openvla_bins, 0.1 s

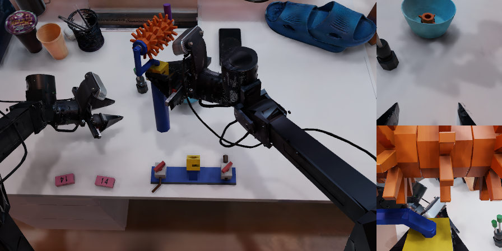R -64 -108 677, -90 -30 32, 44 -60 67, 34. L -192 -41 877, 78 -9 62, 48 73 -49, 50. Camera 843, -3 -46 -89

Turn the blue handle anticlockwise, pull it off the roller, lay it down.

132 127 131 120 129 132 67 132 131 117 126 125 121 150
